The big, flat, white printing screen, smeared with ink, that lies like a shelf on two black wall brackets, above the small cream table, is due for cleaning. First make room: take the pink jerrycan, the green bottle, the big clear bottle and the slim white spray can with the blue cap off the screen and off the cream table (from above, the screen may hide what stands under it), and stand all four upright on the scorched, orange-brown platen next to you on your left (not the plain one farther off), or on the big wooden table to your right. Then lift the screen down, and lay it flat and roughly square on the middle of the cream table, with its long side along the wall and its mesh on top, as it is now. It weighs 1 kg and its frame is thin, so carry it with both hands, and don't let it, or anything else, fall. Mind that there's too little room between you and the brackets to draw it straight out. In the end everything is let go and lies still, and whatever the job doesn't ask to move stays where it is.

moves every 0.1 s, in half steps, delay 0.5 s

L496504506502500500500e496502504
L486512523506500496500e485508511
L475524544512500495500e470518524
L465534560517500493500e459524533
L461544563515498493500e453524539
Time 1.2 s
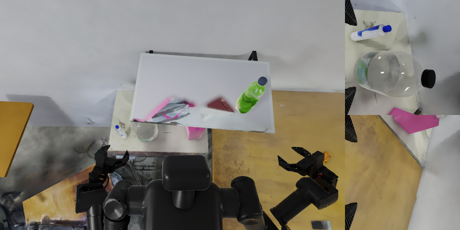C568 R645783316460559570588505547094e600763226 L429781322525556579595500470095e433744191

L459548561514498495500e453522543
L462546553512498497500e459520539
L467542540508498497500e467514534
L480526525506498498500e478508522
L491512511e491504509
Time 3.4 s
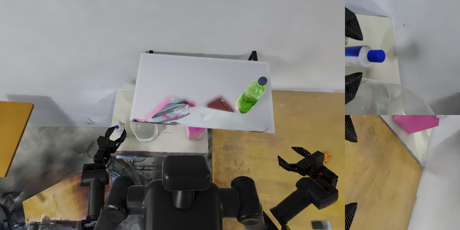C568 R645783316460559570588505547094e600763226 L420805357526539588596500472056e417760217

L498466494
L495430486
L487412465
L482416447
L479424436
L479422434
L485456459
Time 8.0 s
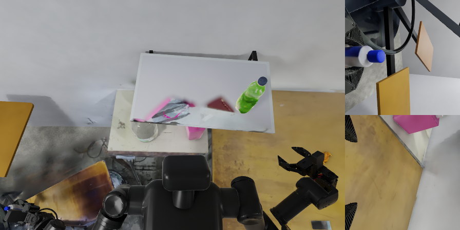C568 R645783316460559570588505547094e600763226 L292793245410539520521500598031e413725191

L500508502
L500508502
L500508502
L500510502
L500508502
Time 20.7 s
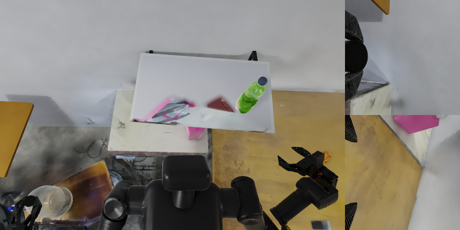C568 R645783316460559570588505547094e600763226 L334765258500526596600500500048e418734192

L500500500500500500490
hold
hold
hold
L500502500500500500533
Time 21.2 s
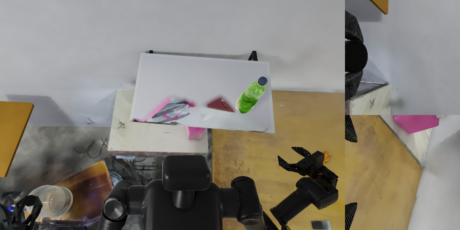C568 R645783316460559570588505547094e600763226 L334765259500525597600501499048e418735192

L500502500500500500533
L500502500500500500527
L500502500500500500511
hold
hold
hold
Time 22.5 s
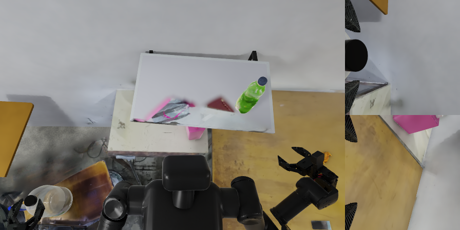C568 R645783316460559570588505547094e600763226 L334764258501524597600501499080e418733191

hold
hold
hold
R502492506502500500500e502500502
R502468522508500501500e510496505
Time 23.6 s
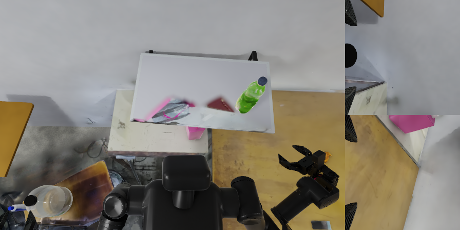C568 R645779319459556573588504546094e602763227 L334751249500525597600501500094e419726188

R446334558527490508500e552462530
R430338547523486508500e552458530
R415352534518482507500e550456530
R406368523512480505500e548454530
R401388511506480502500e542452527
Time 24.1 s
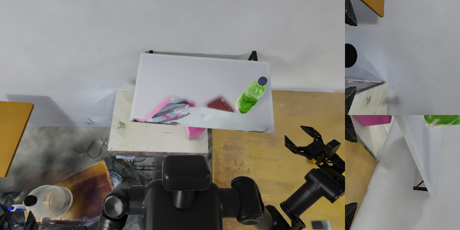C568 R641744337455531584588497548094e611757232 L334751249500525597600501500094e419726188

R402410499502482500500e536454523
R406430491500482498500e531458518
R415450488496484498500e527462518
R429466487496486496500e521468516
R449478488498490494500e515476509
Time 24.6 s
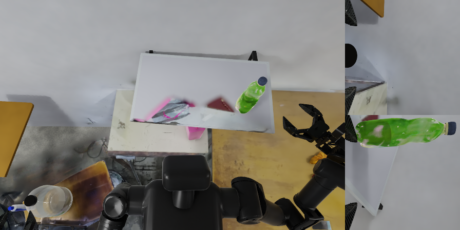C568 R620707346441513580580497560094e623747239 L334751249500525597600501500094e419726188

R471488492498494496500e510484505
R488494497e504492502
hold
hold
hold
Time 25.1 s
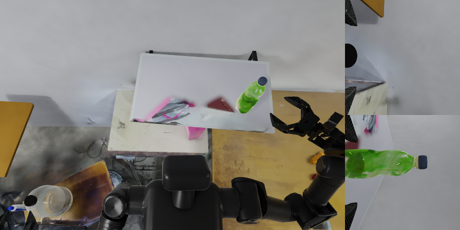C568 R598693344430514570571498571094e630738243 L334751249500525597600501500094e419726188

hold
R490502505
R479504510
R471506510
R471504510498500500500
R481504507
R483502511
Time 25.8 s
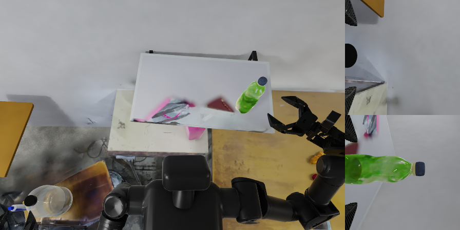C568 R596692343429516569569497572094e631736244 L334751249500525597600501500094e419726188

R481504517
R477504518
R477504518
R483502511
R483502511
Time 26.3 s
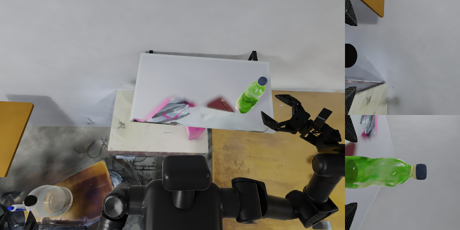C568 R590694346430516569570498572094e631736246 L334751249500525597600501500094e419726188

R481502517
R477504518
R477502518
R483502513
R483502513
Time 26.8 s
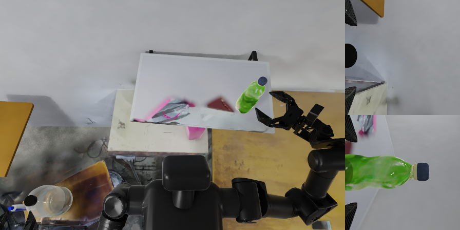C568 R586695350430516569570498572094e631736248 L334751249500525597600501500094e419726188

R481502517
R479504518
R481504517
R485502513
R491500507502500500460
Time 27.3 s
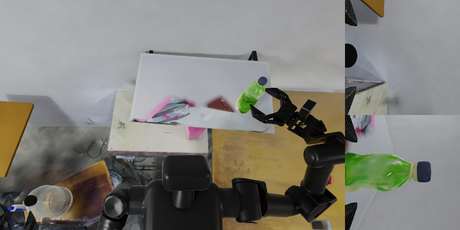C568 R581696355430516569570498572094e632735251 L334751249500525597600501500094e419726188

R498498502502500500460
R500500500500500502460
R500500500500500502469
R500500500500500500483
R500500500500500500483
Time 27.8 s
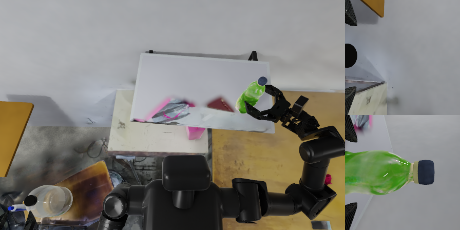C568 R577696359429516569570498572093e632734253 L334751249500525597600501500094e419726188

R500500500500500500483
R500460500
R500420500
R504430502
R506472502
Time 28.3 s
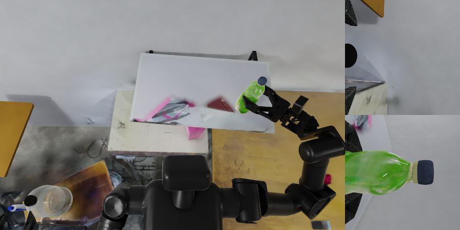C568 R576696359429516569570498572062e632734253 L334751249500525597600501500094e419726188

R502496500
R502494500
R502494500
R502494500
R500494500
R500494500
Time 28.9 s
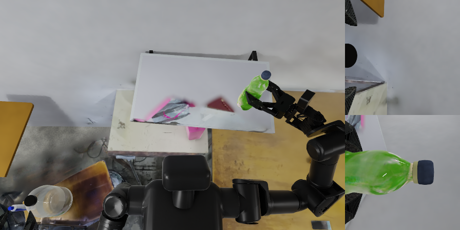C568 R576687359429516569570498572062e635726256 L334751249500525597600501500094e419726188

hold
hold
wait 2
R512500503502504502490e498506496
R541498511504514504490e495516482
R579504522505524508490e493526465
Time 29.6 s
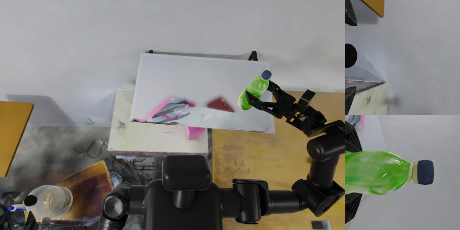C568 R576686359429516569570498572062e635727256 L334751249500525597600501500094e419726188

R615508523509534509490e488532447
R643518515507542509490e485534433
R652524501506544506490e484528425
R647526491504542502490e483518427
R624524483502536500490e485512437
R577518484500522500490e489506457
R531514492498508500490e495502480
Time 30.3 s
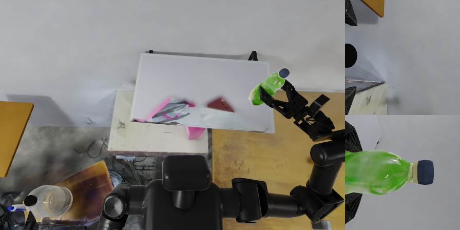C568 R595685363444507583583497556062e634731249 L334751249500525597600501500094e419726188

R506508498
R500504500
hold
R500504500
R500504500
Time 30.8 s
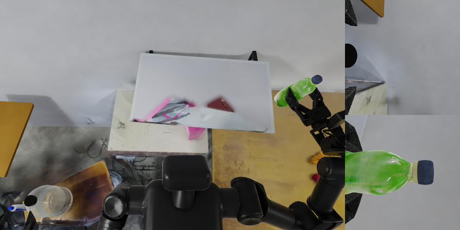C568 R624687361470503595595496530062e631734235 L334751249500525597600501500094e419726188

hold
R508510505500502500490e496504498
R533528516500510504490e492512493
R564560533499522508490e485520487
R595598541497532512490e480528478
R609638538495538514490e472534474
R620674527491542513490e466538467
R614704506489546511490e461538463
R604724480487548509490e455538457
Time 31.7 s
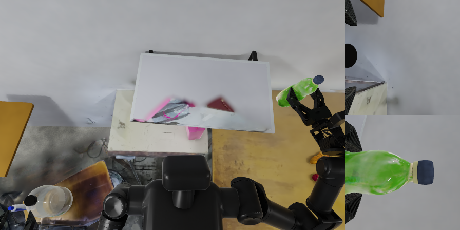C568 R630691363476502597597497524062e629736233 L334751249500525597600501500094e419726188

R578736454485544507490e449536454
R553734430484542505490e447532452
R522718413484536503490e447526452
R499692406486532501490e449522454
R481664406488526501490e453516460
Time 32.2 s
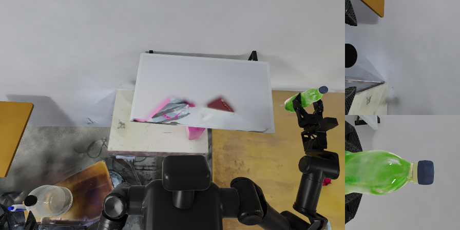C568 R660728369515504599599505484062e622744226 L334751249500525597600501500094e419726188

R470630418490518501490e458510465
R471592434494512502490e468506474
R479554460496508502490e481504485
R489522483e492502493
R496502498
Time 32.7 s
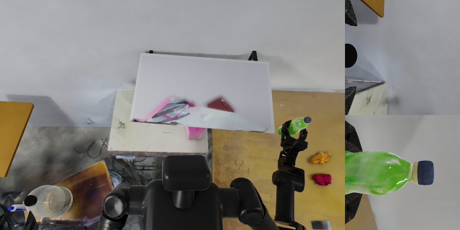C568 R672776352547513587588503452062e610751216 L334751249500525597600501500094e419726188

R498496502
R498496502
R498496502
R498496502
R498496502
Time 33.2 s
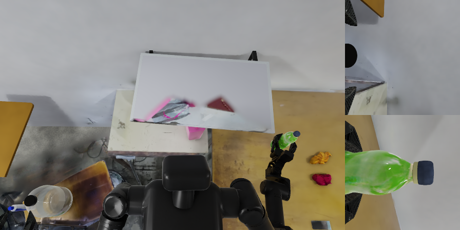C568 R667796338556519581582500443062e604752210 L334751249500525597600501500094e419726188

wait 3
R500504500
R500506500
R498512500
R498512502
R498510502
R498508500
R498510500
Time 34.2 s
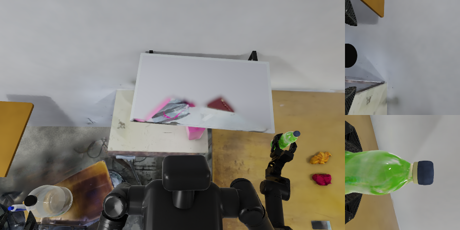C568 R667796338556518581582500443062e604752210 L334751249500525597600501500094e419726188

R500514500
R500512502
R498510502
R498508502
R498510500
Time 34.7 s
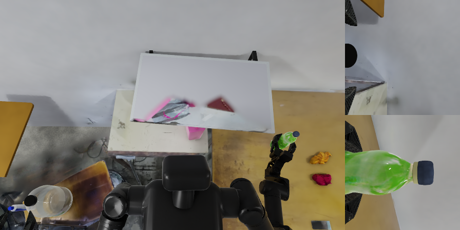C568 R667798338556518581582500443062e603753211 L334751249500525597600501500094e419726188

R498512500
R498514502
R498510502
R498508502
R498510500
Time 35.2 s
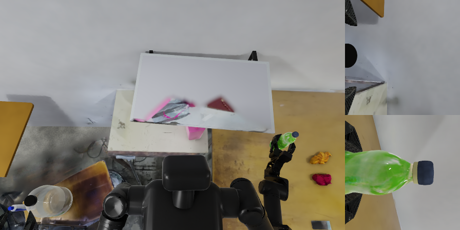C568 R667799338556518581582500443062e603754212 L334751249500525597600501500094e419726188

R498514500
R498516500
R498518500
R496520498
R500500500500500500490
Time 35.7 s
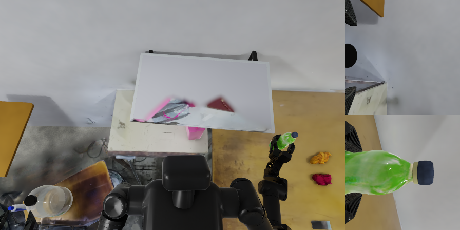C568 R667801338556517581582500443062e602755212 L334751249500525597600501500094e419726188

hold
hold
hold
R500504500500500500533
R500502500500500500533
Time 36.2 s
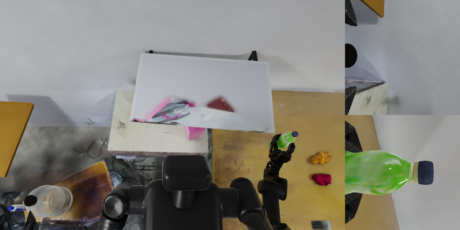C568 R667801339556516581582500443062e602756213 L334751249500525597600501500094e419726188

R500504500498500500528
R500508498498500502513
R498504498
hold
hold
hold
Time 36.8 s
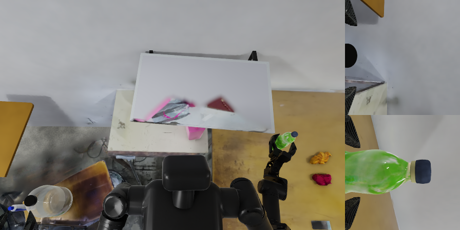C568 R667800339556515581582501443086e602756213 L334751249500525597600501500094e419726188

R478472470
R456444439
R450436418
R448440414
R472466446
R494494477
R502500496
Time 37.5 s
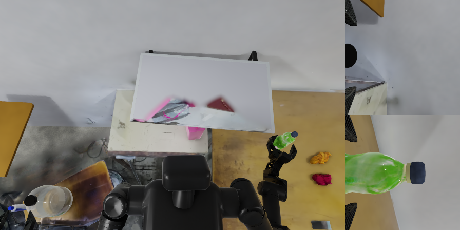C568 R664796336556516581582501443095e601753209 L334751249500525597600501500094e419726188

hold
hold
hold
hold
R494502506e500504502
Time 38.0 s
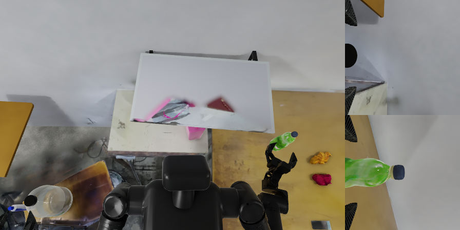C568 R656786324556516581582501443095e597742195 L334751249500525597600501500094e419726188

R474504522502496502500e503510510
R444508550506490506500e508520521
R418508574507486511500e514528533
R391502592509484511500e519534544
R368496604509480513500e522536554
R345490611509474513500e525538562
R330480608509472511500e527536570
R316472601509470511500e528534576
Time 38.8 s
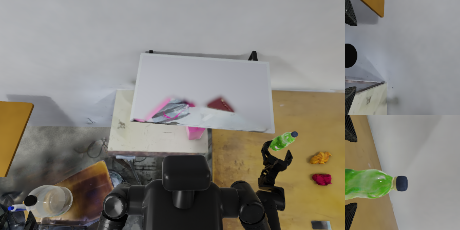C568 R649788329553517583584504446095e598745198 L334751249500525597600501500094e419726188

R309460588509468509500e530530580
R310454572508466505500e530522584
R314454552508466501500e532516585
R323454533506466498500e532508587
R336460516504466494500e532500583
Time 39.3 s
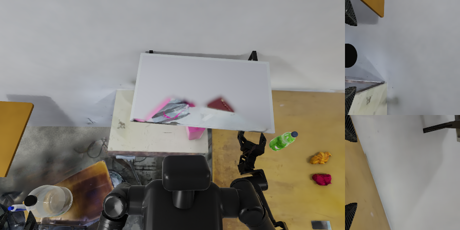C568 R613788354535517592591517463095e604753212 L334751249500525597600501500094e419726188

R356464499505470490500e530494578
R377474487503474488500e529488574
R395480478503476486500e529482568
R418486474503478486500e528478560
R436494471501482486500e526476552
